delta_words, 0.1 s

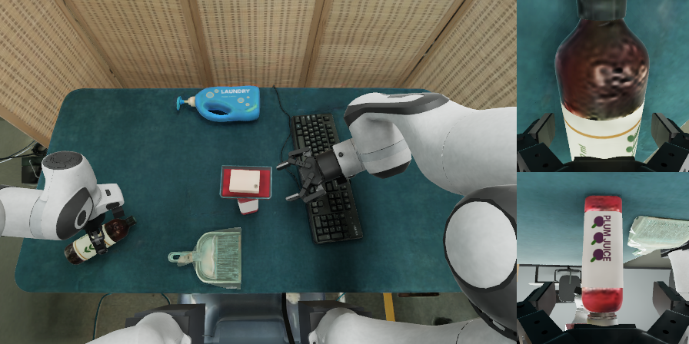R 72 719 253, -88 42 -23, 25 0 -97, 85. L -460 821 118, -18 92 -35, 53 -21 -82, 85. Camera 861, 0 93 37, 100 0 0

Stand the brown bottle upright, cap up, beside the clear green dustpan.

R tipaway 0 open 1 L down 3 ccw 1 close 1
